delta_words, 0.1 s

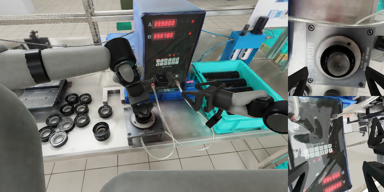R 168 344 370, -65 29 70, -76 -12 -64, 79. L -4 409 353, 25 97 8, 27 1 -96, 83. Base. Camera 564, 0 71 70, 100 0 0

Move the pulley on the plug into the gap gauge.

R right 0 tipaway 0 open 1 L left 1 down 24 near 2 tipaway 0 open 2
